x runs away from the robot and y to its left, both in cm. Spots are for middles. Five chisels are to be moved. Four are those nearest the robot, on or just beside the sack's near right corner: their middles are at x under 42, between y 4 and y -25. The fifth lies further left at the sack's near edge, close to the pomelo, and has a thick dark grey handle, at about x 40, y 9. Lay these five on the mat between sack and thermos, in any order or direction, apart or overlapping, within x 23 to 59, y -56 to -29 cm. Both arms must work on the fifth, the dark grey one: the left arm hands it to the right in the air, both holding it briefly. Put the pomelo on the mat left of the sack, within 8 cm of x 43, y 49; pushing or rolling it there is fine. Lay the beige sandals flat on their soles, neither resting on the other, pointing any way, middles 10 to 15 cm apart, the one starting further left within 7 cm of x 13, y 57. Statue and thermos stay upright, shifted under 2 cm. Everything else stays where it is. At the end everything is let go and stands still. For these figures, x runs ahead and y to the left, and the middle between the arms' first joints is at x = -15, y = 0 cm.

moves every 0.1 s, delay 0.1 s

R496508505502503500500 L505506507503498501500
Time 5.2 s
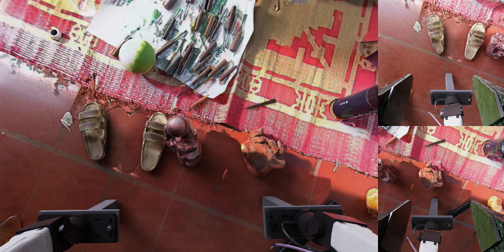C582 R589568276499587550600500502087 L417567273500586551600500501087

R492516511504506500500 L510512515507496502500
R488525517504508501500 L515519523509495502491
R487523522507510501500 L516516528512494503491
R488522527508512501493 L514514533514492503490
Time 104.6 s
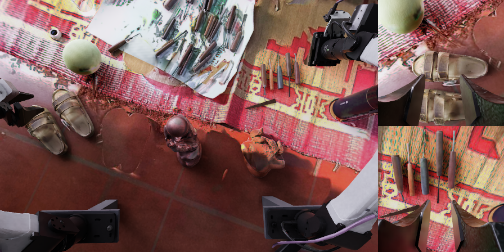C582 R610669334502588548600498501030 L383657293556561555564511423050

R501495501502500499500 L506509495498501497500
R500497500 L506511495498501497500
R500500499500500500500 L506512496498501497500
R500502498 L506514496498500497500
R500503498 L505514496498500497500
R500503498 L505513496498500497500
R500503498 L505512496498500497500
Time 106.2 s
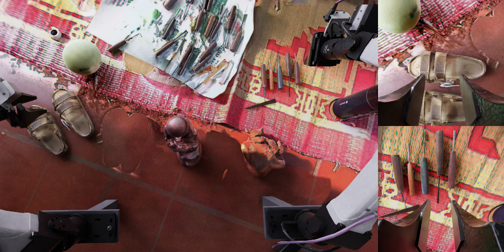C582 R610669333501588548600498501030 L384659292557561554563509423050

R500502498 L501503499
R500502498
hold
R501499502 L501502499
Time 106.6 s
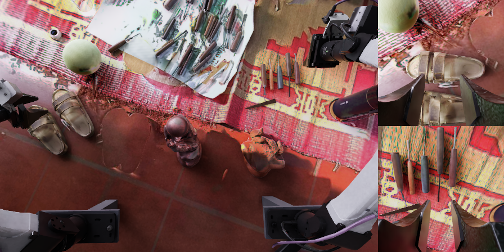C582 R610671332501589546600498501030 L384660292558561554564508423050

R501497504 L501502499
R501497504 L501502499
R501497504 L501502499
R501497504 L502501499
R501497504 L501501499
R501497504 L501501499
R501497504 L501501499
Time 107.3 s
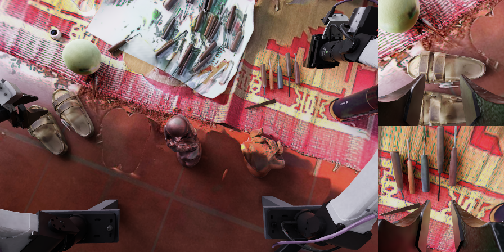C582 R610671332501589547600498501030 L384660292558561554564508423050

R501498503 L501501499
R501498502 L501501499
R501498501 L501501499
L501501499
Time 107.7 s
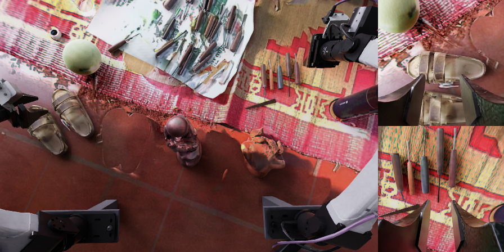C582 R610671333501588547600498501030 L384660292558561554564508423050

R501498501 L501501499
hold
hold
hold
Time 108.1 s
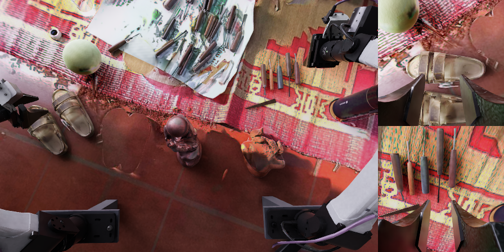C582 R610670333501588547600498501030 L385660292558561554564508423050

hold
hold
hold
hold
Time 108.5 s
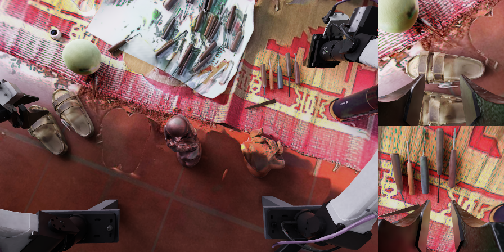C582 R610670333501588547600498501030 L385660292558561554564507423050

hold
hold
hold
hold
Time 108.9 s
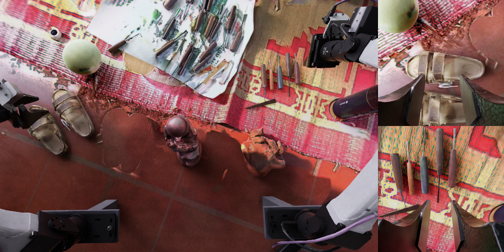C582 R610670333501588547600498501030 L385660292558561554564507423050

done
